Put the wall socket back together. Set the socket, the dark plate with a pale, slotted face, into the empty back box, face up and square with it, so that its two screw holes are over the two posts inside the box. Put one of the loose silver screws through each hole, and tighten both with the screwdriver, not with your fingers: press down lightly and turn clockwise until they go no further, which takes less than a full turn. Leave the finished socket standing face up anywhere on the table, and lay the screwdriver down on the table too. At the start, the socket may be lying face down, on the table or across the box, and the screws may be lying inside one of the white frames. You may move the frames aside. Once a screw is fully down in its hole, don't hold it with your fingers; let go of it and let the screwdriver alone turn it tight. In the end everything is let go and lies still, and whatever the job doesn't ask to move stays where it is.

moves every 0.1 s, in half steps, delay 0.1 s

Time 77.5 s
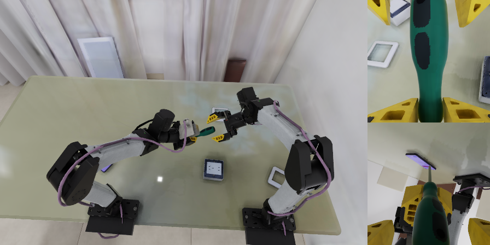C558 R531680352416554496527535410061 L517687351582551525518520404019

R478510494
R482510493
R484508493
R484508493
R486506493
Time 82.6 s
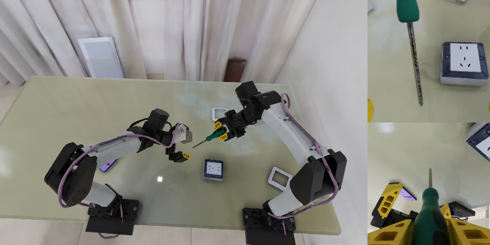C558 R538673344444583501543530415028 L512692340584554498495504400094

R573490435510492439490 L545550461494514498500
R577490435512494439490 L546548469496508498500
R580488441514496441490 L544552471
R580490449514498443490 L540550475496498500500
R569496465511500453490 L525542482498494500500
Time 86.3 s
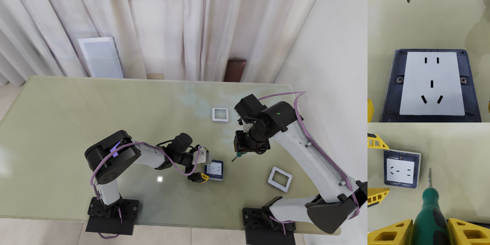C558 R557668325494599512600505508028 L531713326585552489488499401094

R496500500507374486490 L502514500
R496500502507388488490 L502510500
R496500502507382488490 L502512500
R496500502507374486490 L502512502
R496500502507388488490 L502512500
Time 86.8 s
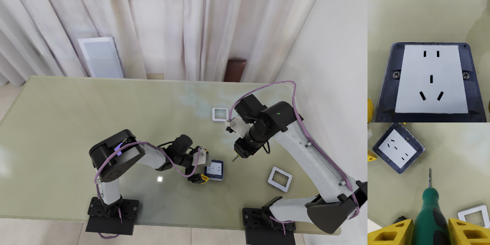C558 R557668325494599511572497569028 L531716326585552489488499401094

R496500502507374486490 L502512500
R496500500509358485490 L502512502
R496500500507388488490 L504508502
R494500500507380488490 L502510500
R494500500507366486490 L502510500
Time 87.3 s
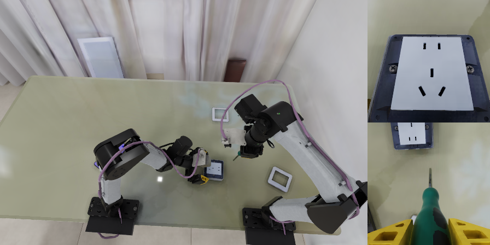C558 R558668325495599511509489599028 L531719326585552489488499401094

R494500500509344485490 L502510500
R494500500509334483490 L502510500
R494500500507376488490 L502504500
R494500500505420492490
R494500500502458496490
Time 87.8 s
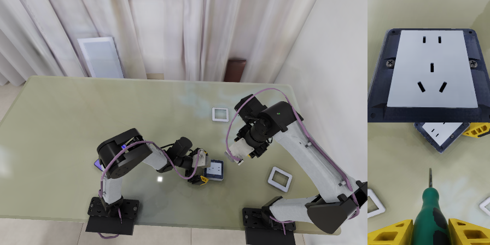C558 R558668325495599511434488575028 L531721326585552489488499401094

R494500500500476500490
R494500498500486500490
R494500498500490502490
R494500498
R496500500
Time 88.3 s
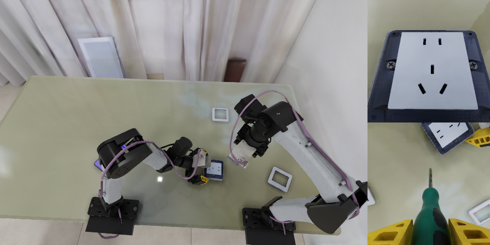C558 R558668325495599511425489565028 L532721326585552489488499401094

R496500498
R496500498
R496500498
hold
L500500500500500500495
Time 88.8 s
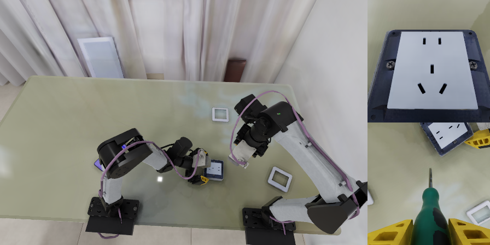C558 R557668325494599511424489564028 L532721326585552489488499401094

L500500500500500500495
L500500500500500500490
L500500500500500500490
L500500500500500500490
L500500500500500500495
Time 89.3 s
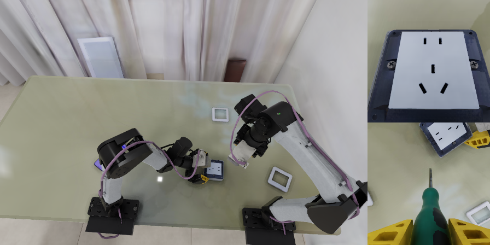C558 R557668325494599511424488564028 L532721326585552489488499401086

L500500500500500500495
L500500500500500500495
L500500500500500500505
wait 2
R470504498496488498490
R440508496492476495490
R432510497492474493490
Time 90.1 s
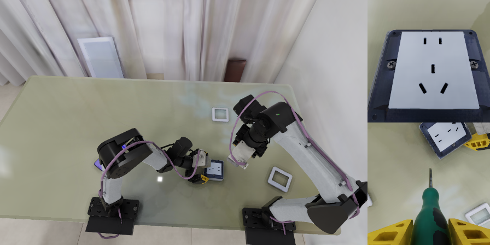C558 R555668324494599510421489561028 L532721326585552489488499401086

R436508500492476493490
R448504498494482496490
R454500497496484496490
R462500497496486496490
R470502496496488496490
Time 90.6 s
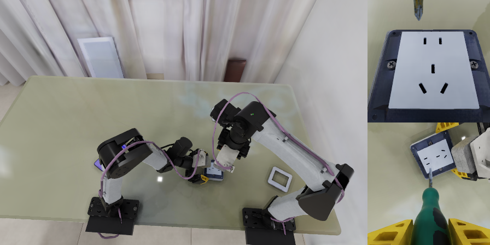C558 R542671322496600505412494547028 L532721326585552489488499401086

R476500498496490496490
R484500499496494496490
R490502497496494496490
R492506493496494496490
R495508492496494496490
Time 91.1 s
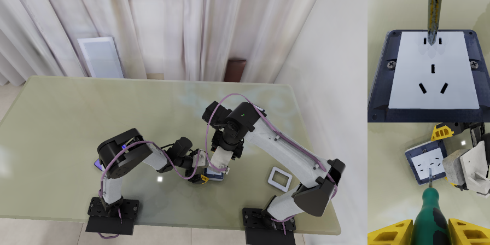C558 R538671321496600504410495542028 L532721326585552489488499401086

R495510490496494496490
R497512490496494496490
R499512492496496496490
R500508496
R500506500
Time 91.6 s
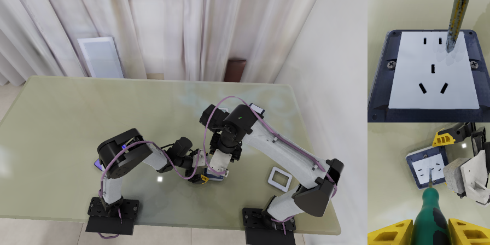C558 R537672320497600503408496539028 L532721326585552489488499401086

R502504500
R502504500
R502504500
R502504500
R502504500
R502504500
R502504500
R502504500
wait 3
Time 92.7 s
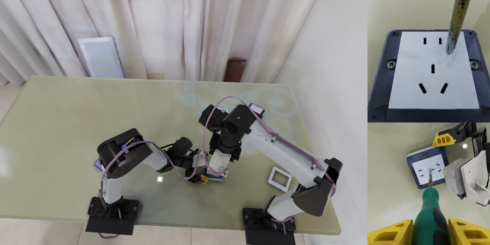C558 R537673320498600502408497539028 L532721326585552489488499401086

R503504492
R501508486500496498490
R501508482
R497504482504494502490
R497498490506496504490
R497494490508496507490
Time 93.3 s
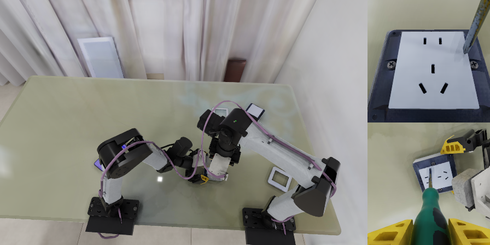C558 R537676317501600499407501537028 L532721326585552489488499401086

R497498490506496506490
R497498492506498506490
R494498494504498504490
R492496495506498506490
R492496495506498506490
